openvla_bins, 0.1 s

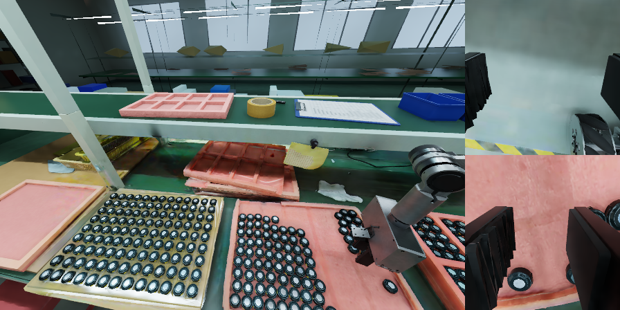R 368 280 451, -2 81 59, 37 -54 75, 32. L -430 732 569, 1 67 75, 100 -1 -1, 72. Base. Camera 585, -2 -82 -58

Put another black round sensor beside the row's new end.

144 136 119 129 141 139 114 128 128 128 128 128 128 255 128 128 128
